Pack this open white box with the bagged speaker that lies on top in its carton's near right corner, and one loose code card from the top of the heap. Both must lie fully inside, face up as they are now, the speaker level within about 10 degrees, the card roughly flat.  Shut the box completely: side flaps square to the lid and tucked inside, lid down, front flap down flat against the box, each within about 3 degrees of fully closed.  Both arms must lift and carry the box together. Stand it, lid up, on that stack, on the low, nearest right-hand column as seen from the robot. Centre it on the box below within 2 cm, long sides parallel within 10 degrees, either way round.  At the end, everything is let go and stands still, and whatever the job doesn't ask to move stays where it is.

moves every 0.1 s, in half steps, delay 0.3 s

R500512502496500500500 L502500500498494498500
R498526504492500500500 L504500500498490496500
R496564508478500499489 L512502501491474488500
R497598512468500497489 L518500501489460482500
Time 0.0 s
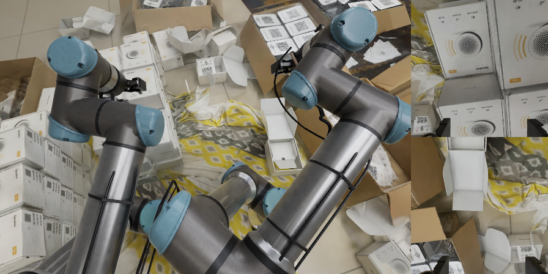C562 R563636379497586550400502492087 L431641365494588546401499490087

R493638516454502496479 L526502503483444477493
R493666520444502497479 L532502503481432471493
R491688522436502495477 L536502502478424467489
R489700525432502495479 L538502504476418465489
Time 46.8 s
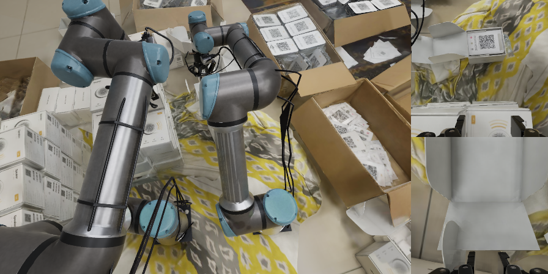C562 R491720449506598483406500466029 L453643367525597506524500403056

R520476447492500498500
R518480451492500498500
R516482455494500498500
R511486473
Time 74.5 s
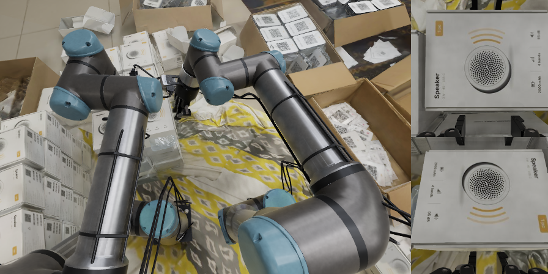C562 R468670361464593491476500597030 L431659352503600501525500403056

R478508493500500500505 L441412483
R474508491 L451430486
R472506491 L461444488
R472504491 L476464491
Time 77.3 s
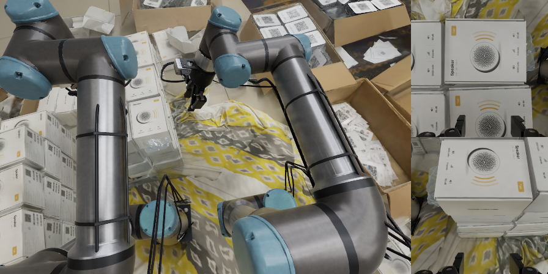C562 R481655365464593491476500597056 L420639349503600501525500403056

R506492500
R504496500
hold
hold
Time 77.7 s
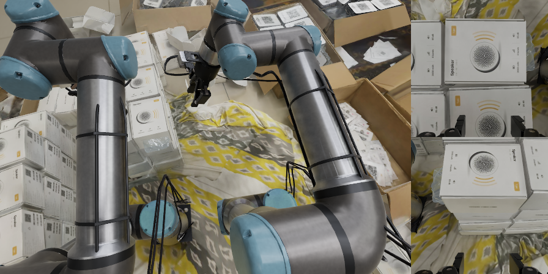C562 R483651365464593491476500597056 L420639349503600501525500403056

hold
hold
hold
hold
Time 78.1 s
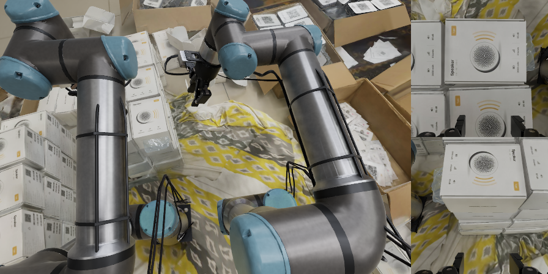C562 R483651365464593491476500597056 L420639349503600501525500403056

hold
hold
hold
hold
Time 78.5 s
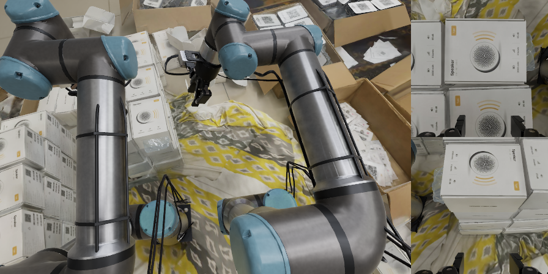C562 R484651365464593491476500597056 L420639349503600501525500403056

hold
hold
hold
hold
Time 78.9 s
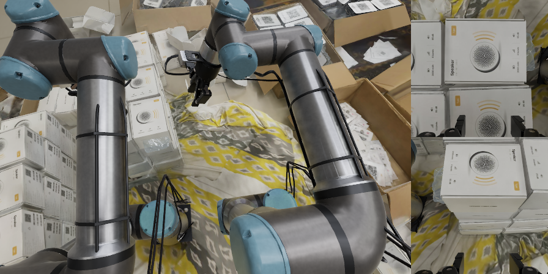C562 R484651365464593491476500597056 L420639349503600501525500403056

done
